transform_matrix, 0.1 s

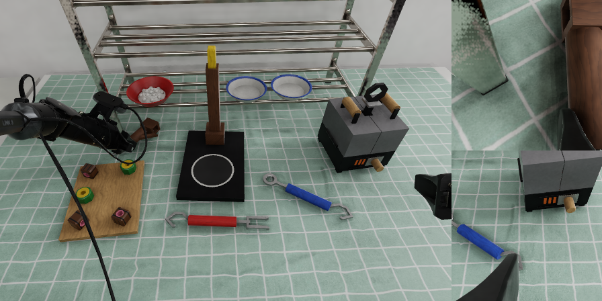R 226 -296 217, 80 0 -61, 0 -100 0, 100. L 521 267 18, 50 -32 -81, -54 -84 0, 24. Camera 0 29 528, 69 -2 -72, -3 -100 -1
right matrix: 0.606 -0.004 0.795 0.226 -0.003 -1.000 -0.003 -0.296 0.795 -0.001 -0.606 0.217; gripper: 0.100
left matrix: 0.676 -0.541 0.500 0.521 -0.438 -0.841 -0.317 0.267 0.592 -0.004 -0.806 0.018; gripper: 0.024

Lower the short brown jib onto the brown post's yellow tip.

right matrix: 0.605 -0.004 0.796 0.226 -0.003 -1.000 -0.003 -0.296 0.796 -0.001 -0.605 0.217
left matrix: 0.670 -0.553 0.496 0.518 -0.446 -0.833 -0.326 0.261 0.594 -0.003 -0.805 0.051; gripper: 0.000
